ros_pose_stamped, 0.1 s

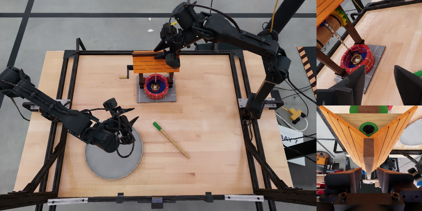R 168 -7 281, -3 76 -64, -100 -3 0, 31. L -55 86 200, 57 -69 -44, -81 -42 -40, 33. Camera -304 6 933, 36 -2 -93, -2 -100 2
right_pose: {position: {x: 0.1677, y: -0.0073, z: 0.2807}, orientation: {x: -0.650, y: 0.632, z: 0.304, w: 0.293}}
right_gripper: {position: 0.0311}
left_pose: {position: {x: -0.0547, y: 0.0859, z: 0.1997}, orientation: {x: 0.665, y: -0.525, z: 0.520, w: 0.111}}
left_gripper: {position: 0.0329}

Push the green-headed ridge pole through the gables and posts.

right_pose: {position: {x: 0.1676, y: -0.0065, z: 0.2836}, orientation: {x: -0.648, y: 0.633, z: 0.305, w: 0.293}}
right_gripper: {position: 0.0320}
left_pose: {position: {x: -0.0545, y: 0.0862, z: 0.1998}, orientation: {x: 0.665, y: -0.525, z: 0.520, w: 0.111}}
left_gripper: {position: 0.0336}
